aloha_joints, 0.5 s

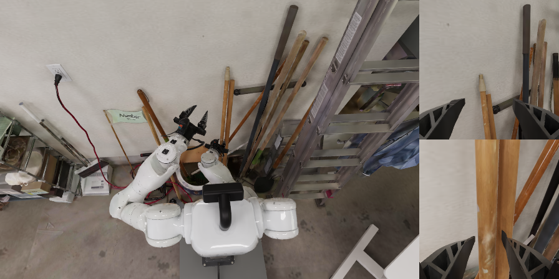R joints -69 -104 61 -47 19 3 -55, 563 -55 707, 81 -37 -46, -38 -92 8, 34. L joints 64 -45 -71 -140 -73 38 29, 451 59 1197, 84 -54 0, -54 -84 0, 56. Camera -143 42 2003, 49 -2 -87, -6 -100 -1
[1.111, -0.782, -1.242, -2.441, -1.278, 0.666, 0.507, 0.71, -1.204, -1.810, 1.058, -0.829, 0.325, 0.061, -0.953, 0.43]

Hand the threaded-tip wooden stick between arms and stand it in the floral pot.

[1.111, -0.781, -1.242, -2.441, -1.278, 0.666, 0.507, 0.71, -1.131, -1.819, 1.080, -0.702, 0.340, 0.012, -0.913, 0.43]
